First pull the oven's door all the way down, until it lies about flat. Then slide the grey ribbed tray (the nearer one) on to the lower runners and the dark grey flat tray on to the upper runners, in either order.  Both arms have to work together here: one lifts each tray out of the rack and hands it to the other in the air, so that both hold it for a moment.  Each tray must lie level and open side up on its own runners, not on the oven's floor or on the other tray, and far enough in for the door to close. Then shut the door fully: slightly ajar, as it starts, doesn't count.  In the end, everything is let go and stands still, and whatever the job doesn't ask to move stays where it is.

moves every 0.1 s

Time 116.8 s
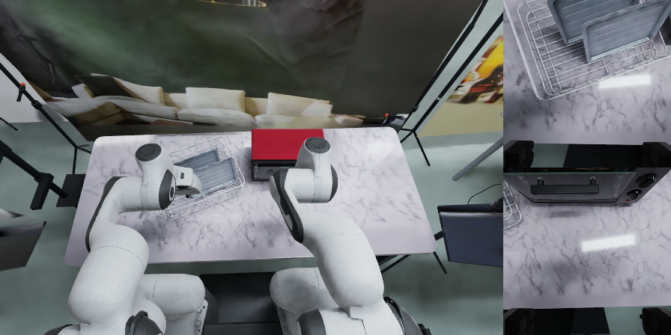C560 R543738360498600496600502500079e545650247 L431737358502600500600498505079e433650243

R500504505502505506460 L504503508501492500460
R500508511504510511460 L508506516502484499460
R499513516505514517477 L512510523502478498469
R499518517506516519500 L515514527501475498490
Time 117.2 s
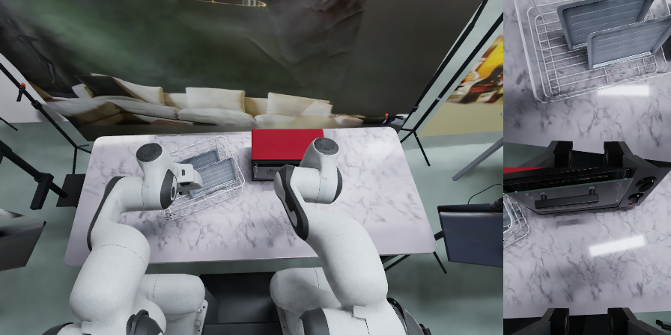C560 R543738363488599502599512491033e546649248 L433737361503600505598496519025e433649244

R498522518505516520509 L516517529500473498507
R497524519505515520500 L515518532499472497500
R496524519505514520500 L515518533499472497500
R497524520505514520500 L514517533499473497500
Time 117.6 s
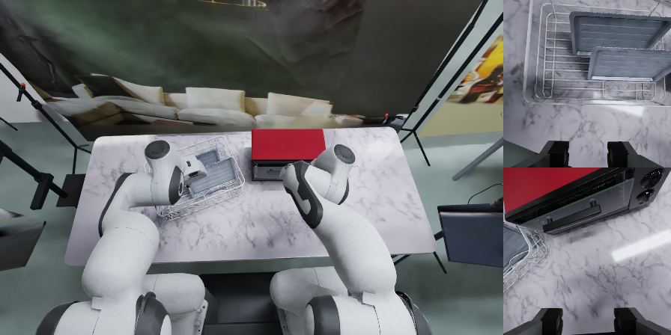C560 R543742368469594512591533476038e550648252 L436740368503600509590494544028e435647252

R497523520505514520500 L515517533500473497500
R498523520505514519500 L515517533500473497500
R499523519505515519500 L515517532500472497500
R499523519505515518500 L515517532500472496500
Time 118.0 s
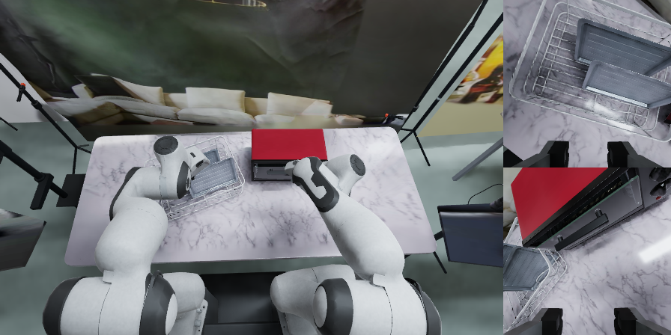C560 R542746374452584524577554465038e554646259 L440743377501599512574491566028e437644262

R499523519505515518500 L516517533500472496500
R500523519505515518500 L516517533500472496500
R500523519505515517500 L516517533500472496500
R502523520505515516500 L516517533501473496500
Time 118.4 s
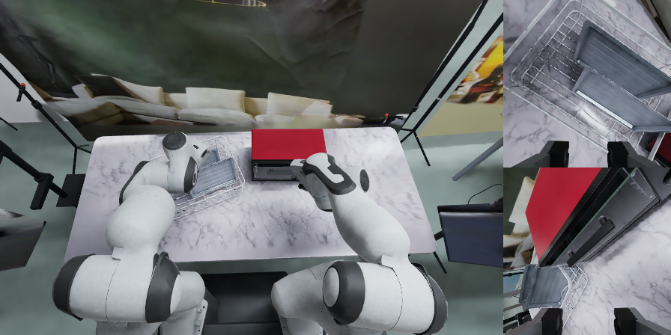C560 R541750379440570538556571458038e559646266 L444746385501599515553487584028e439643271

R502522521505514516500 L515518533501473497500
R503521523505514516500 L514518533501473497500
R503522525505514516500 L513518533501473498500
R502522526505514516500 L512518533501474498500
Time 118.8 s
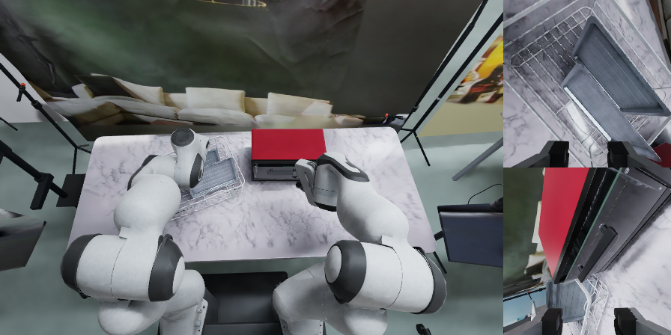C560 R541754383435555552534583455038e560645276 L448749392499598518527483595028e439643280

R499528527505514516500 L513518533501474499500
R497534527505514516500 L513518533501474498500
R494542528505514516500 L513520533501474498500
R494547527504514514500 L512520531501475498500
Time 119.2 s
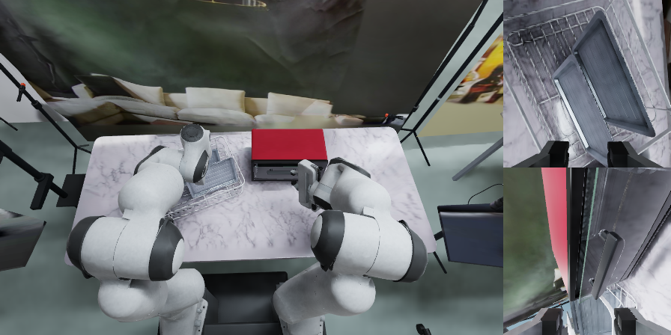C560 R539760389434537566507590457038e554645290 L451752400496598520500480598028e438644290

R496542522502510509500 L508518525500482499500
R499532516500505503500 L506523521500482498500
R501520512 L504525517501483498500
R501509509 L503525514501484499500
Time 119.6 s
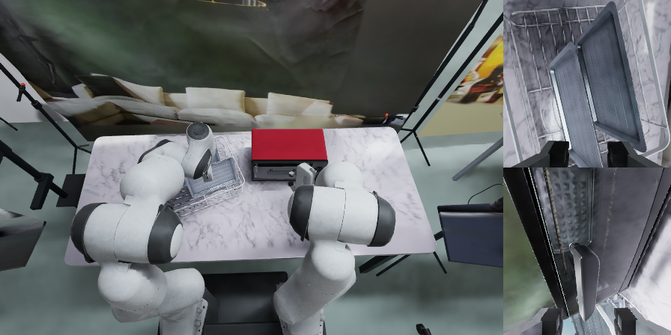C560 R538769393436533569500590456038e546647305 L453757405493598520481479596028e436646297

R500503507 L502525511501486499500
R499502505 L501523510500489499500
R498503504 L500521509500491499500
R498503503 L499519508500492500500
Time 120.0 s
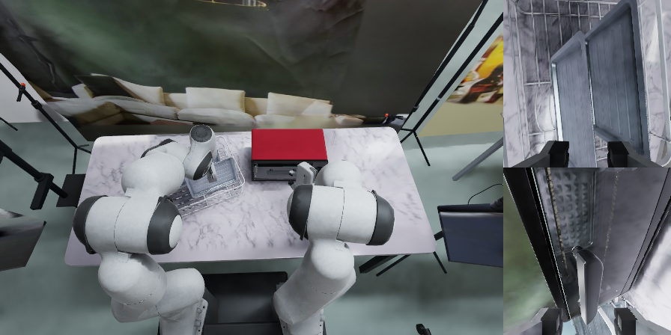C560 R539768393436533570499590457038e545647306 L453761406492598520470479593028e435647302

R498504503 L499518508500493500500
R498504502 L500517507501493500500
R498504502 L501517507501493500500
R498504502 L501515506500495500500
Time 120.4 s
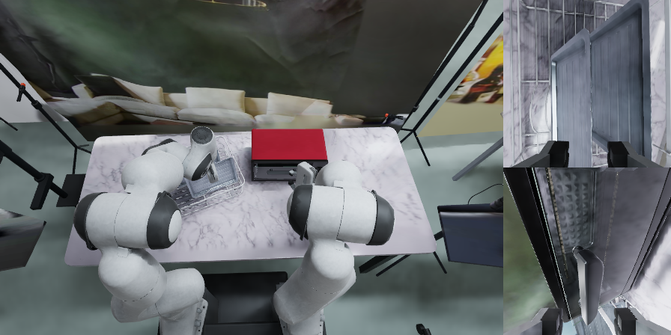C560 R538768393436533570499590457038e545647306 L452764407491598520463478590028e434648304

R498504502 L502513505500497500500
R498504502 L503510505
R498504502 L503508505
R499504501 L504507505
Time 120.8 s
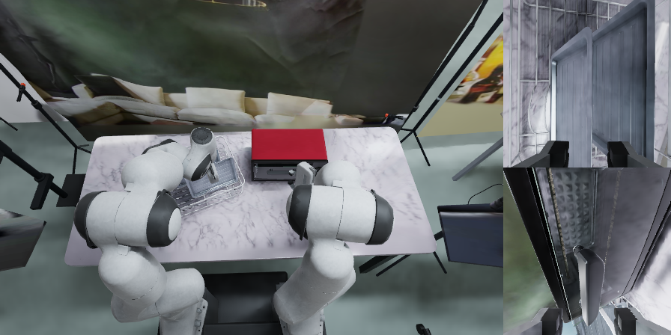C560 R538768394437532570499590457038e545647306 L452765407491598520462478590028e434648305

R500504501 L504507505
R500503501 L504508504
L503508504
L503508504
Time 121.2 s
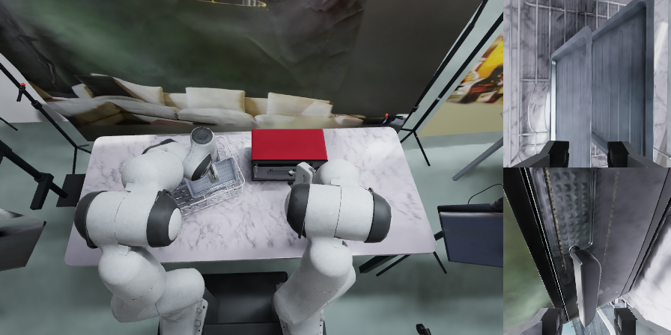C560 R538769394437533570499590457038e544648307 L452765407491598520461478590028e434648305

L503508504
L503508504
L503508504
L503508504
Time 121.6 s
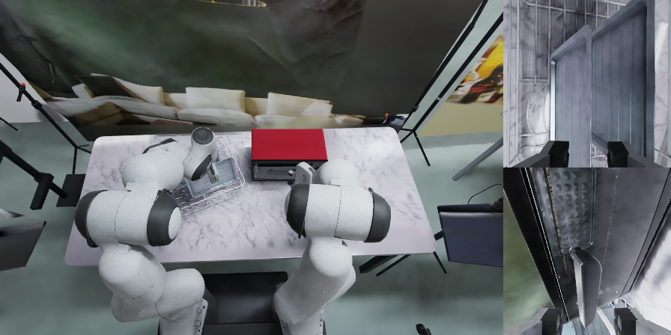C560 R538769394437533570500590457038e544648307 L452766407490597520462478590028e433648306

L503506503
L501503502
L500501501
hold
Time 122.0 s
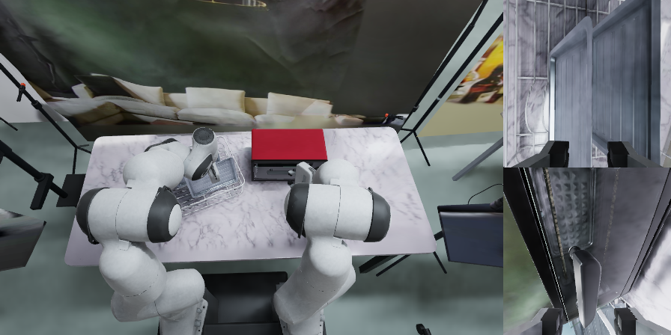C560 R538769394437533570500590457038e544648308 L453767408490598520461478590028e433649308

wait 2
R496502506 L500506502499500500500
R491504510 L500512503
R488505513 L500516504498499499500
R490506511 L500515504
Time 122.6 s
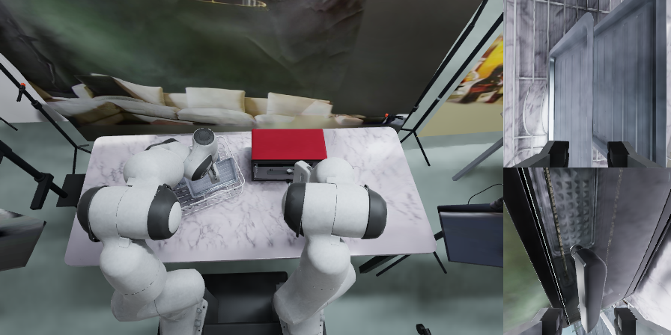C560 R536770396437532571499591458038e543648309 L452770408490598519461479590028e433650310

R491506510 L500514505
R493505509 L500512505
R494504508 L500510504
R494504508 L500510503
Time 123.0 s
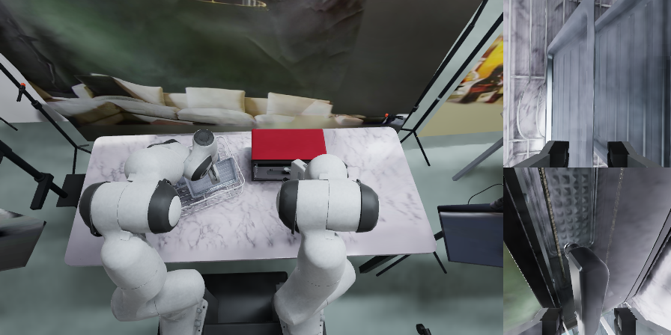C560 R533771399437533570500591458038e540650312 L452774409491598518461480590028e432652313

R495503507 L500508503
R495502507 L500508503
R495502507 L500508503
R496501505 L500505502
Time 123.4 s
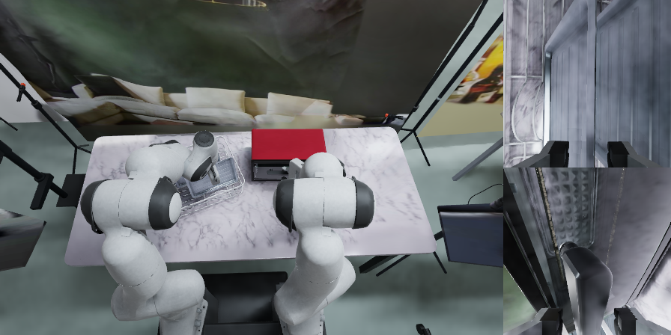C560 R532772401437533570500591458038e539651314 L452776410491598518461480590028e432653315

R497500503 L501503502
R499500502
hold
hold
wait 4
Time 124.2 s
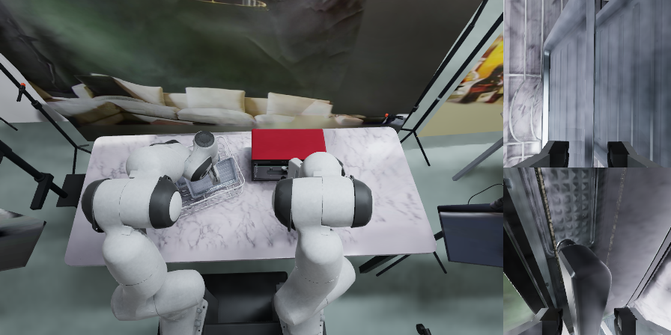C560 R531772401437533570500591458038e538651314 L452777410491598518461480590028e431653316

R500499501499501501477 L499500500500500500472
R500499500500501501477 L500500500500500500472
R500500500500501500491 L500500500500500500486
R500501499499501500493 L500500500500500500493
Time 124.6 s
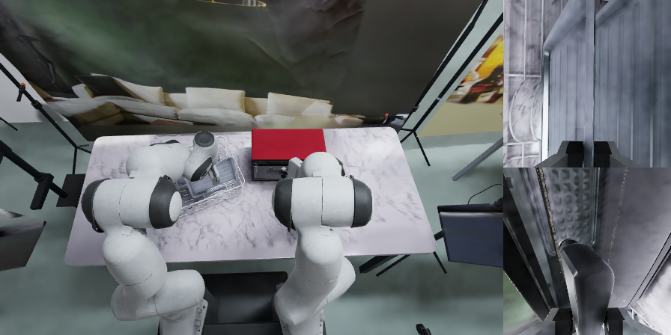C560 R531772401437532570500591458023e538651314 L452777410491598518461480590008e431653316

R500501499499501500493 L500500500500500500493
R500501499499501500493 L500500500500500500493
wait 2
R500502494503501500490
R500503489508501499490
R499506482514501499490
R499508477518500499490
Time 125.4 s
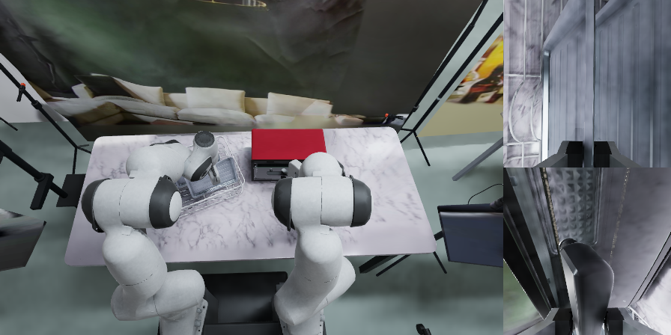C560 R531773399438528573500593464023e537652316 L452777410491598518461480590008e431653316

R499511474521500499490 L499496501
R499513473522500499490 L499492502
R499510479515500499490 L498489503
R500508486509500500490 L498485504
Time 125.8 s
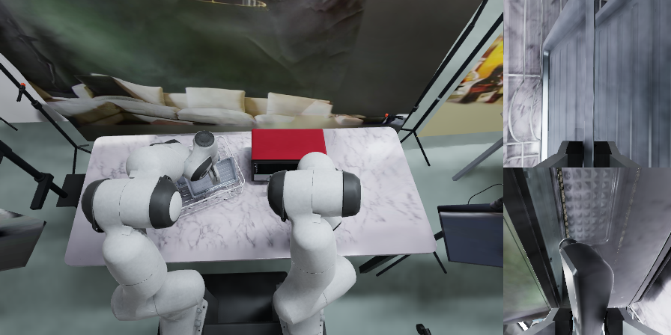C560 R531775394437513577500599484023e535655322 L452776411491598518461480590008e432653316

R500505492 L497479506
R500504494 L496474506
R500504494500501500514 L495468506
R500504494500501500511 L495464506
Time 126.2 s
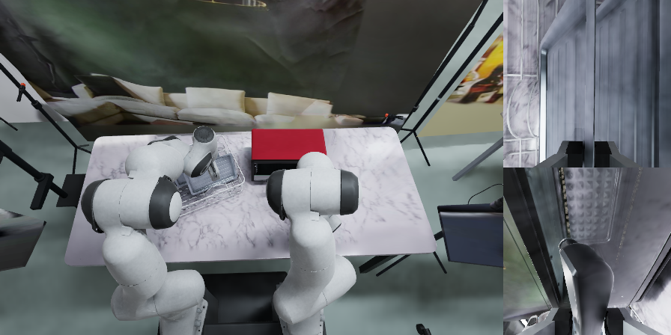C560 R531775393437512577500599485029e535656324 L451773414490598519460479589008e432653315

R508502486499500500509 L495460505
R515498477498500500500 L495459503
R515496474491501501520 L496458501498501499493
R512495472484501501520 L496458498496501498493
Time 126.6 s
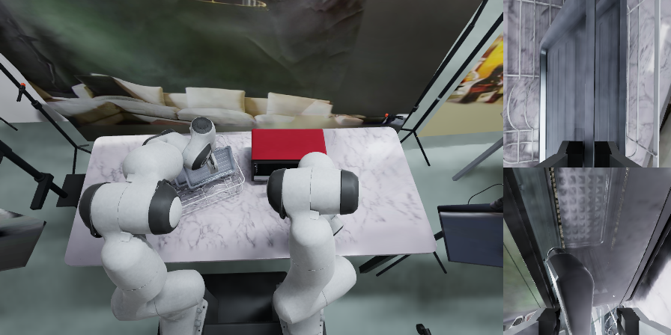C560 R534778391439517577501598479048e536656322 L450763417490598519460478589007e432651312

R507483477478502501512 L497458494494501497493
R500467483477502502500 L498457492493501496494
R500461493476505501500 L499457491492501496494
R499457501478507501500 L500456491492501495494
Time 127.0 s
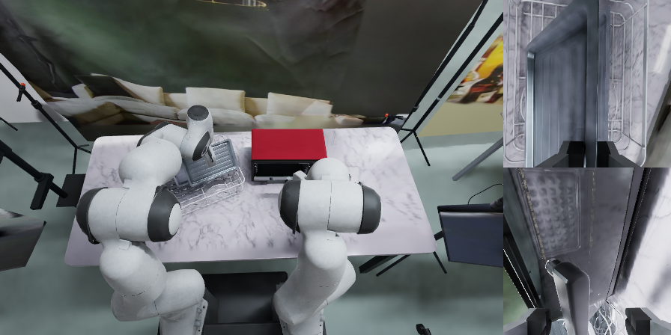C560 R536776389443538573501589455054e542649310 L449753418492599514458484589007e433649308

R498466506480507499500 L501458490492501495494
R497478509481507497500 L502460490493502495494
R498499510482507494500 L504465489492502494494
R499516510482507493500 L506469488491502493494
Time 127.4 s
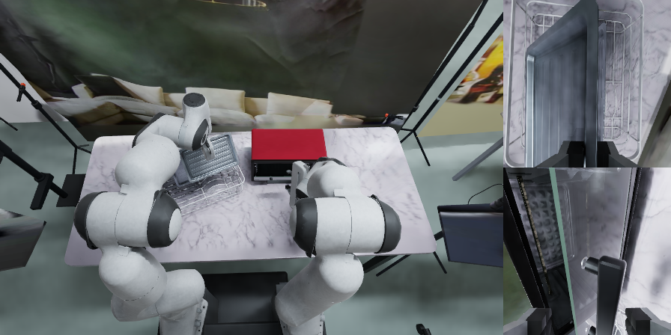C560 R536771392451553569497578438054e546645300 L449744418494600508457490590007e434648305

R500519505486505493500 L509475486490501492494
R502519500488504494500 L511480486489501492494
R503518489489502495500 L513484486488501491494
R504514480489501497500 L514488486488501491494
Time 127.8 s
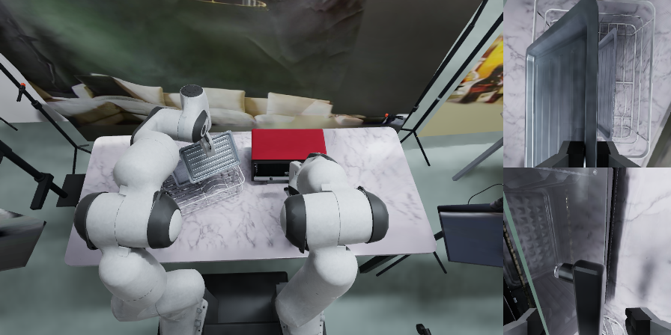C560 R535776392457563564498571429054e542646303 L451739415498600498455500589007e434648304

R504515469489495498500 L515491487488502490494
R503519458487489498500 L516493489487502490494
R503516462489490498500 L514495492490502491494
R505521460488487498500 L515495494490502490494
